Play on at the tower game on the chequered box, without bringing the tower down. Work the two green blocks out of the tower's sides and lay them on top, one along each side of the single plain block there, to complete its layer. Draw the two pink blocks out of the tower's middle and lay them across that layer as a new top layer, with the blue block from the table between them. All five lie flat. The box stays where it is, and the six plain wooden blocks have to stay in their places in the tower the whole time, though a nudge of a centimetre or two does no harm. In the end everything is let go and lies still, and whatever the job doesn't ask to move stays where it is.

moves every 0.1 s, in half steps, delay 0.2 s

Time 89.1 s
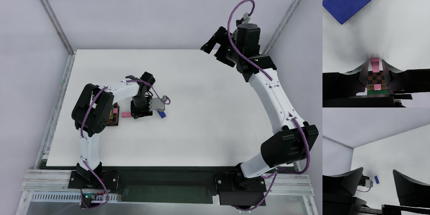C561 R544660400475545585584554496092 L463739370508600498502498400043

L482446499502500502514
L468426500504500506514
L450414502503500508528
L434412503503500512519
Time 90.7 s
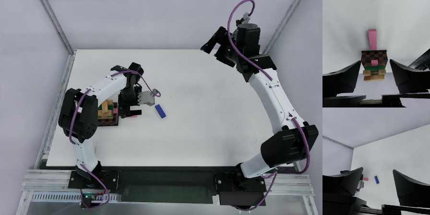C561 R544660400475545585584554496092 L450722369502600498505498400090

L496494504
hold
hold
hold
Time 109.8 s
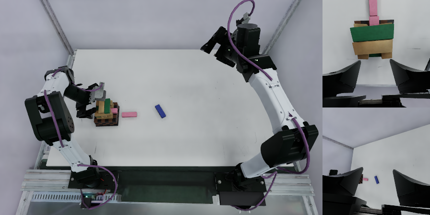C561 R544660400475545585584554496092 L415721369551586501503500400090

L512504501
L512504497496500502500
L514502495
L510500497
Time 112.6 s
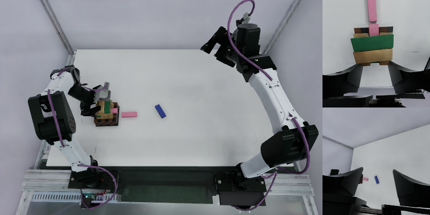C561 R544660400475545585584554496092 L419722369551586499502497400073

L469498480
L467500480
L465500481500504500490
L475480486
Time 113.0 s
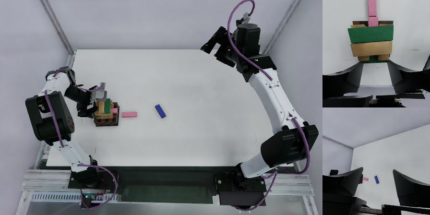C561 R544660400475545585584554496092 L415722368551586500505497400073

L483462489
L495440492500506500490
L496420502502506500490
L496432502504504500490
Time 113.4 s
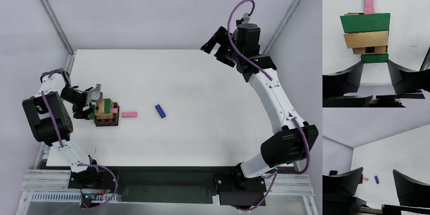C561 R544660400475545585584554496092 L411721366551586499505496400073

L498450498
L501470492
L498478494
L498480500504504500490
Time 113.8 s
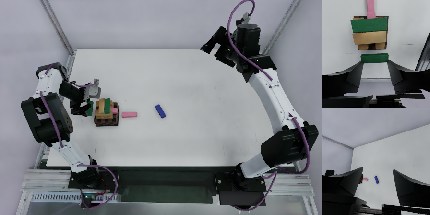C561 R544660400475545585584554496092 L411715366551586499505496400073

L496480502506504500490
L496480504506504502490
L496482504506502502490
L498490502
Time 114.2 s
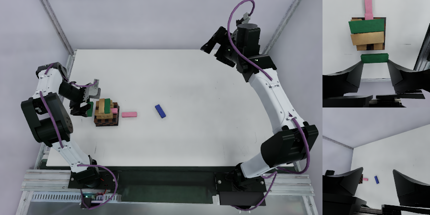C561 R544660400475545585584554496092 L411714365551586498504495400073

hold
hold
L500504500
L500504500
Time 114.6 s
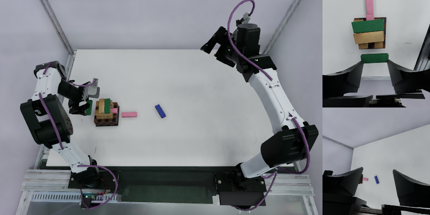C561 R544660400475545585584554496092 L411711366551586500503498400073

L500504500
L500504500
L500504500
L500504500
L500504502
L500504500
L509504509
L521502514500498498490
L529504518
L534504523502494498490
L536506523502494498490
L534506523500492496490
L527506516500492496490
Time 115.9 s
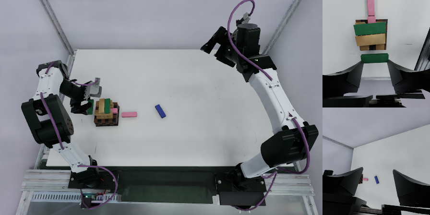C561 R544660400475545585584554496092 L413712367550587500504498400073

L525506510500494494490
L525506508500496494490
L526510506498498494490
L526514502498500494490
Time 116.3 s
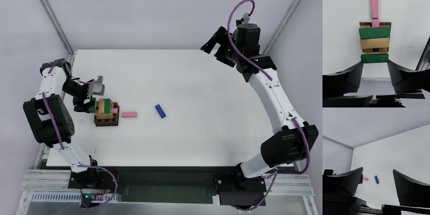C561 R544660400475545585584554496092 L415712369549587502506499400073

L522516498496500494490
L521518493496498494490
L521516493496498494490
L520514495496498494490
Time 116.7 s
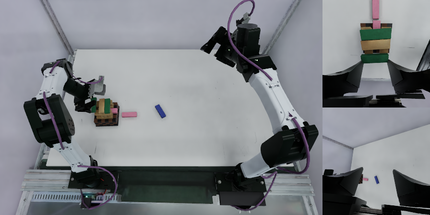C561 R544660400475545585584554496092 L415712370549587502506499400073

L520508499498500494490
L518506501498500494490
L520506499498500494490
L518506499498500494490
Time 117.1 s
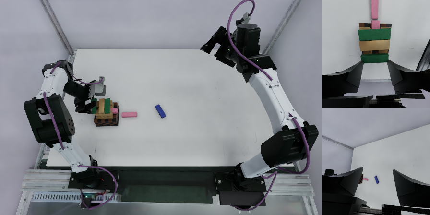C561 R544660400475545585584554496092 L416713369549587502507498400073

L518506499498500494490
L514504499
L508502501
L504502500
hold
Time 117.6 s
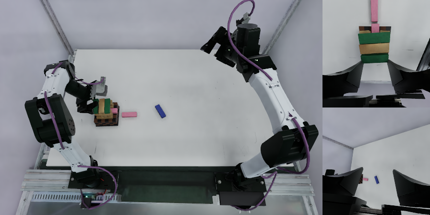C561 R544660400475545585584554496092 L418714369551586501507497400073

hold
hold
hold
L498502500500500500519
L498502500500500500519
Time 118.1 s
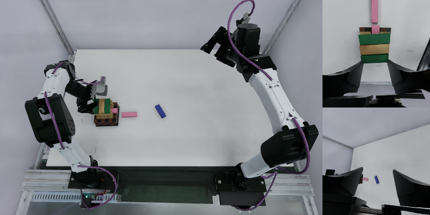C561 R544660400475545585584554496092 L418714369551586501507497400073

L498502500500500500516
hold
hold
hold
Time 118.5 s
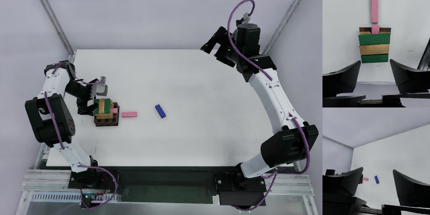C561 R544660400475545585584554496092 L418714369552586501507497400091

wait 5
L492484499
L482468499
L472446494502500502500
L458424493
L488406493511504517500
L525396490516510531500
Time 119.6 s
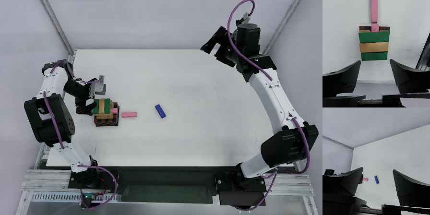C561 R544660400475545585584554496092 L416711369552586501508497400091

L569408489517510545487
L595414493518508555487
L594454503512498557472
L581492516506486557481
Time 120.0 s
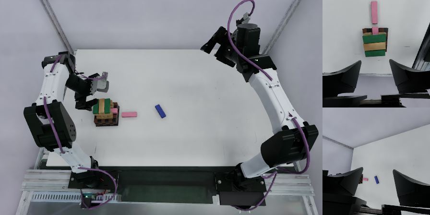C561 R544660400475545585584554496092 L422701368543590503501503400083

L562526525502480554475
L552542530500478550487
L536546533503480544491
L526538532505482536500
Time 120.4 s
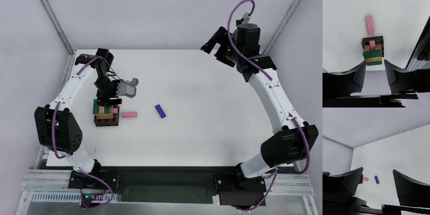C561 R544660400475545585584554496092 L440702366521598498495499400053

L514520531510486529500
L506510529511488521500
L500496528513492515500
L496486528513494509500
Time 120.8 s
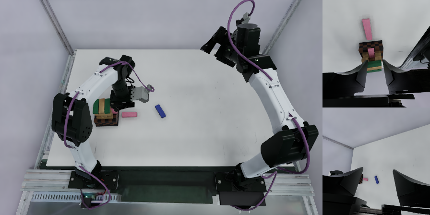C561 R544660400475545585584554496092 L446711366505600492500492400048

L496480526514496507500
L498480526514498507500
L498480524514498507500
L498480524514498507500
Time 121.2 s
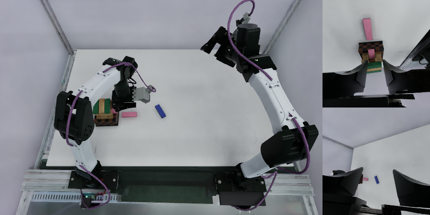C561 R544660400475545585584554496092 L446712366502600492502492400048

L499484520512500505500
L499490512508500503500
L498494506
L500496502
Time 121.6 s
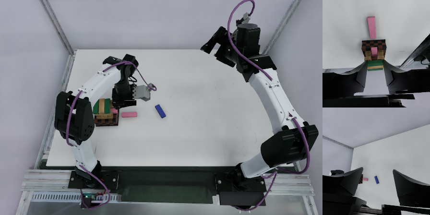C561 R544660400475545585584554496092 L446711369500600497503497400048

hold
hold
hold
hold
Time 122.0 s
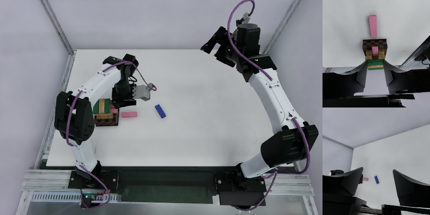C561 R544660400475545585584554496092 L445710369499600498503498400048

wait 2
L508516501
L514536499
L514554499
L509568493
L503568490496498500500
L501556492
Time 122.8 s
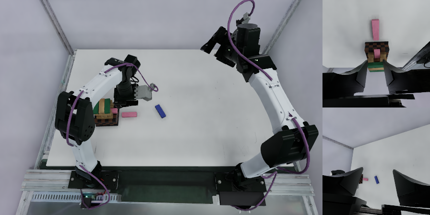C561 R544660400475545585584554496092 L448713371500600501502501400048

L496552494
L494546494
L491548489494500502500
L489548487492500501500
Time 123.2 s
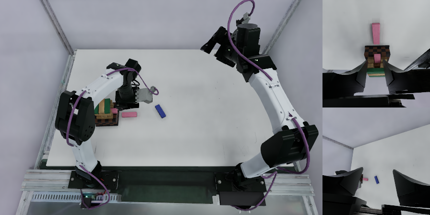C561 R544660400475545585584554496092 L448718371501600503503503400048

L487548487490498503500
L485546489492498503500
L485544489492498503500
L483540485490498503500
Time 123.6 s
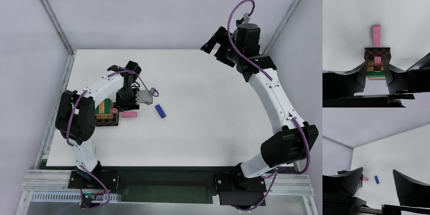C561 R544660400475545585584554496092 L448721371501600503503503400048

L485532487490500503500
L487530487490500503500
L487528485490500503500
L485528485492500503500
